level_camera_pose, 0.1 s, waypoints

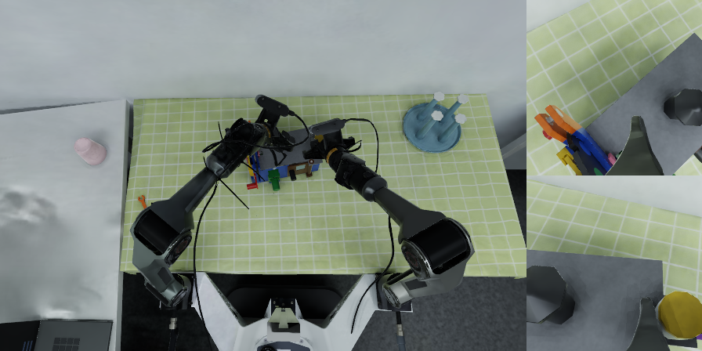R 117 863 413, -20 69 70, 96 -1 28, 38. L -11 800 397, 28 86 43, 86 -3 -50, 47. Camera 999, -5 94 33, 100 6 0
R529716353480569570596499528038 L497700349528586543586497450047

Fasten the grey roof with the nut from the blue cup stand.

R529716353473569567593500537038
